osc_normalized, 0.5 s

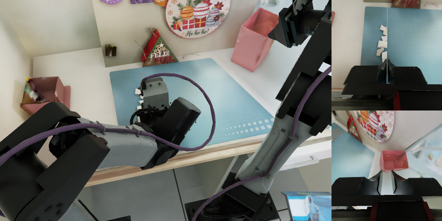R 385 -390 180, 78 41 -48, 55 -81 20, 27. L 262 -32 32, 84 2 -54, 3 -100 1, 1. Camera -120 28 706, 52 -13 -85, -21 -98 2

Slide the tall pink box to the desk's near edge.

[0.025, 0.013, -0.012, -0.008, -0.008, 0.005, 0.39, 0.000, 0.000, 0.000, 0.000, 0.000, 0.000, 1.00]
